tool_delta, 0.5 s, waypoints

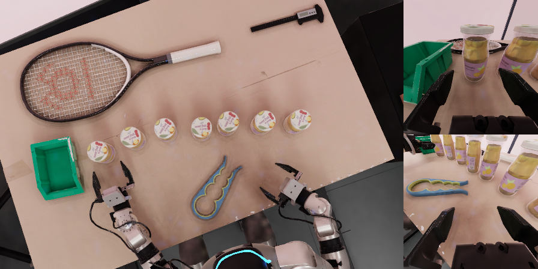R 209 1340 10, -75 43 51, 54 -5 84, 82. L -275 1326 32, -37 8 93, 93 -1 37, 82. Camera 1392, 0 99 10, 100 0 0

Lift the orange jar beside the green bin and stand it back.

L494500561499500501500
